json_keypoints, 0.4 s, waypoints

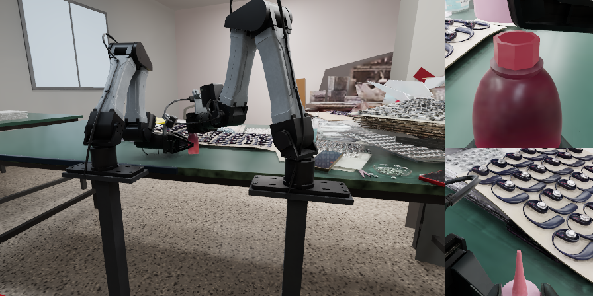R 287 105 110, 71 67 -21, 68 -73 0, 19. L 289 118 40, 25 -97 -7, -97 -25 2, 30. Camera -548 -216 227, 94 24 -22, 25 -97 0
{"right": {"points": [201.5, 24.4, 135.2, 273.8, 118.9, 110.3, 300.3, 90.7, 110.3]}, "left": {"points": [259.4, 233.5, 49.1, 265.0, 111.4, 40.7, 313.7, 124.0, 39.8]}}

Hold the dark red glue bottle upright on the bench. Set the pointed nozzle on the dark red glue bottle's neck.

{"right": {"points": [198.9, 20.8, 133.6, 275.7, 110.4, 108.4, 293.2, 91.8, 108.4]}, "left": {"points": [259.4, 233.5, 49.1, 270.0, 112.7, 40.6, 308.6, 122.7, 39.9]}}
